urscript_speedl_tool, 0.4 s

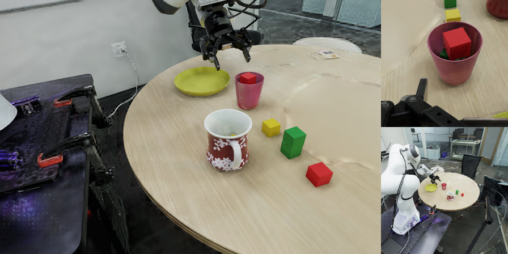R 100 282 640, 24 57 -78, -97 9 -24, 87. Camera 375, -5 61 79, 100 9 0

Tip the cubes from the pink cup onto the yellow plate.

speedl(in_tool([-0.022, 0.000, 0.021, 0.01, 0.09, -0.14]), a=5)
rq_move(0)
